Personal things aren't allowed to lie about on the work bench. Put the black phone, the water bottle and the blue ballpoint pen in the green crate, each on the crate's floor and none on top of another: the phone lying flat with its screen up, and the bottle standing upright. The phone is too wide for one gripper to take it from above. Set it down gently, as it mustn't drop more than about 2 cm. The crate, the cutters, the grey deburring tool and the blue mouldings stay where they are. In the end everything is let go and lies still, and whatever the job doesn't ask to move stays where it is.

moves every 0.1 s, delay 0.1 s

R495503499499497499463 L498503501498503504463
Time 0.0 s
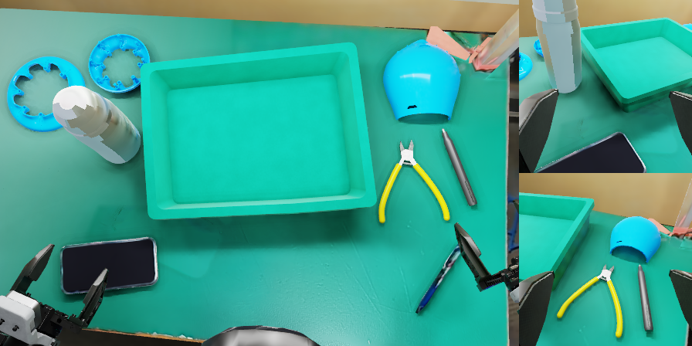C578 R566669274462531587592506538082e557677205 L429671257541523588591494459082e443680194

R489505497498495498463 L496505502497505508463
R485507496498493497477 L494507502496507511477
R487504497499494497495e502496487 L495506501497505508495e488487489
R488504497499494497500e504494486 L495506501496505508500e487484487
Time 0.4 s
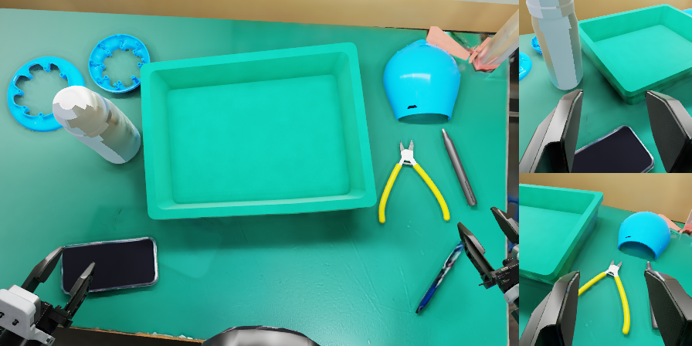C578 R564672273459534585591505542045e556677203 L428673258544529585589500454045e440678194

R484503498500492497500 L497505502497507508500
R482503498500492497500 L496505504498508510500
R485502498500493497500 L495505503498506509500
R486503497499493497500 L494506501497505510500e487484493
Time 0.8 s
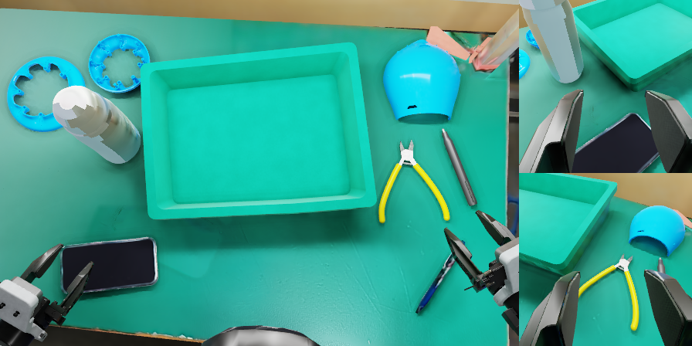C578 R558674271454538580587502549045e557675199 L427675259547538579584507446045e435673191

R485504497499493497500e504494491 L493506501496505510500e485481492
R484505496498492497500e504493489 L494505502497507510500
R483503497499492498500 L495503504498506509500
R483503497500492497500 L494505502497506510500
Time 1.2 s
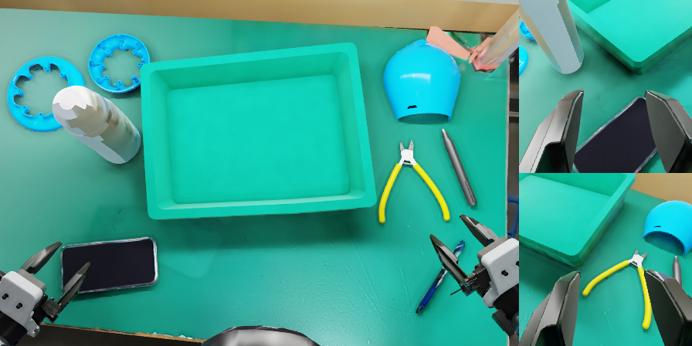C578 R553677270448541575583501556045e558674196 L425678259548547574579514440045e431668190

R484505496499493497500 L493507502496506510500e488483499
R484505496499493496500 L492507502496506511500e487481499
R486505497499493497500 L494505502497506509500
R486506497499493496500e505494495 L494503503499506509500
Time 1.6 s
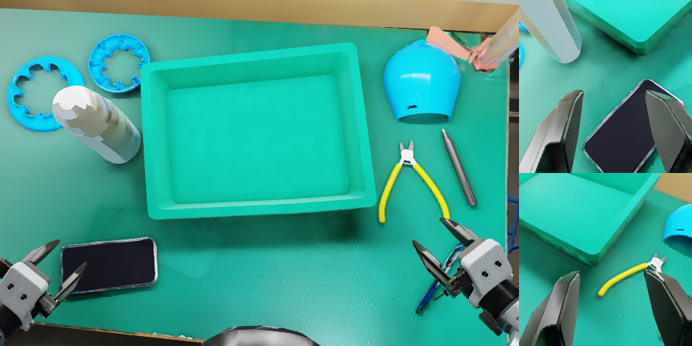C578 R548678268443543570578500563045e558673195 L423680259547557567573518434045e427664190

R486506496498493496500e506493494 L492505503497506510500
R485506496498493496500 L492505502497506511500e490485504
R484503497499493498500 L492505502497506510500e490483502
R485505496499493497500 L493504502497506510500
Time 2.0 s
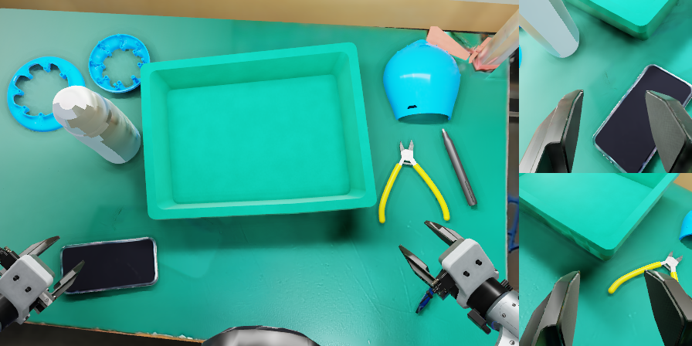C578 R543681267439548564572499569045e559672194 L421683260545567560564523426045e424660192

R486506496499493496500 L493503504498506509500
R485506496499492496500 L492504503497506511500
R487506496498493496500 L491504503497505510500
R487506496498493496500 L492504503497506510500
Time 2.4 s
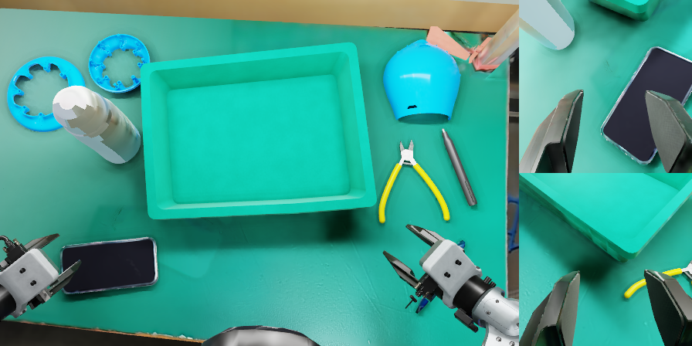C578 R538683265436550558566498575045e560671194 L419685261543572554556526421045e422656193

R486506496499493496500 L492504503497506511500e493486506
R486506496499493496500 L492505503497507511500e493484506
R487505497499493496500 L492503503498506510500
R487505497499493496500 L492503504499506509500
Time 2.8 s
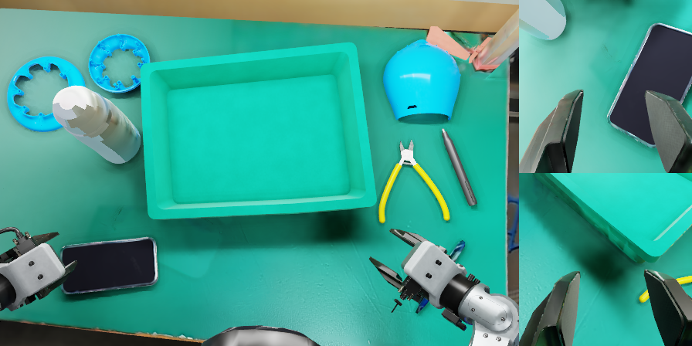C578 R533686263433554551559498580045e561671194 L417687261538580546546527415045e419652196

R486506497499493496500 L491503503498506510500
R485506496498493496500 L490504504497506511500
R487506496498494496500e508495505 L491503504498506510500
R487506496499494496500e508495506 L491503503498506510500
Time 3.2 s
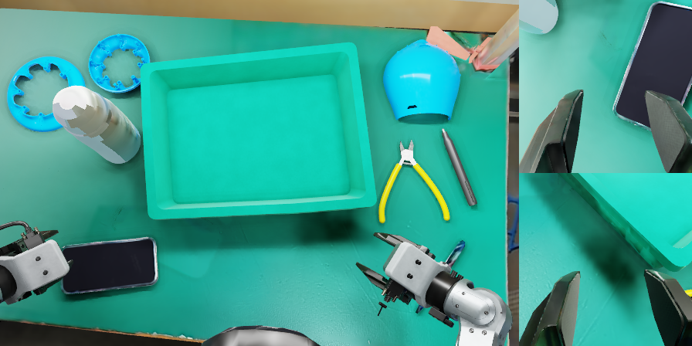C578 R528688262431558544552498585045e562670196 L415690261532586540536528411045e418650198

R485506496499493497500 L491503503497507510500
R483506496498492497500 L490502503497508510500e496487510
R486505497498493497500 L490502503497507509500e496487509
R487506496498494497500 L491502502497507508500
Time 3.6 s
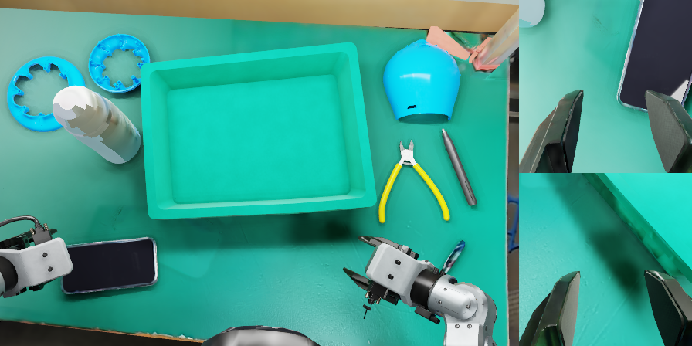C578 R522691260430562535543498590045e564669199 L412692261525592531523525406045e416647202

R487506496499494497500 L491502503498507508500
R486506496499493496500 L490502502497508509500
R487506497499493496500 L490502502497508508500
R487506497499493496500 L490502502497508508500
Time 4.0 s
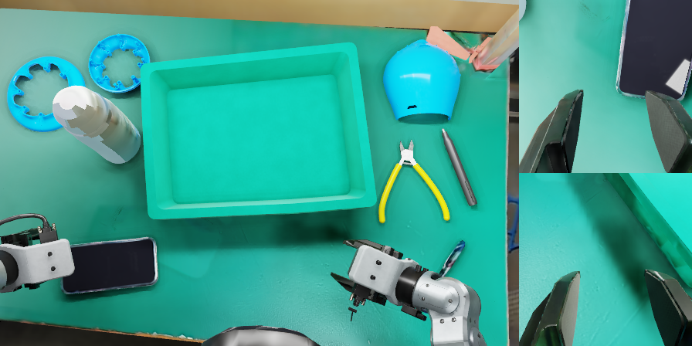C578 R517693258429565529537499593045e565669202 L410694261520595525513522403045e416645204

R487507496499493496500 L490502501497508508500
R486507496498493496500 L490501501496509508500
R487507496498494496500 L490501501496508507500
R487507497499494496500 L490501501497508507500
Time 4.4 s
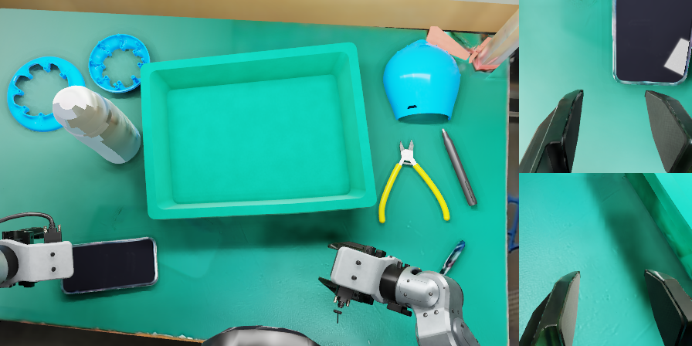C578 R512696257430569520528500596045e565670207 L407695261514598516500516401045e415642208

R487508497499494496500 L490501500497508506500
R487508497499494497500 L490501501497508506500
R488508497498494497500 L490501501496508506500
R491507498499496497500 L492500501497506505500
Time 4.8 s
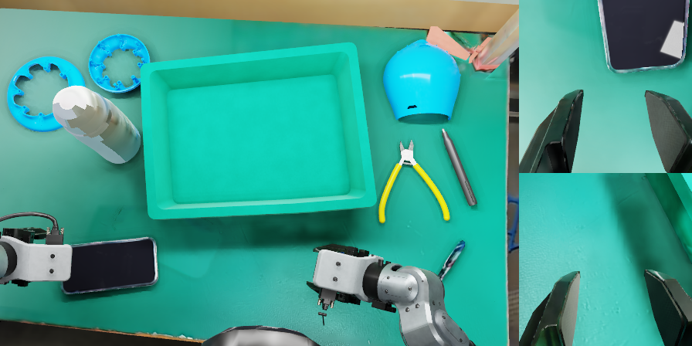C578 R507698255431571513520501598045e565671212 L405697260509599509489510401045e415641212

R491506500500497498500 L492501501498506505500
R491507500500498498500 L492503501498506505500
R491507502500498498500 L492503501497507506500
R492507501500498498500 L492503500497506505500
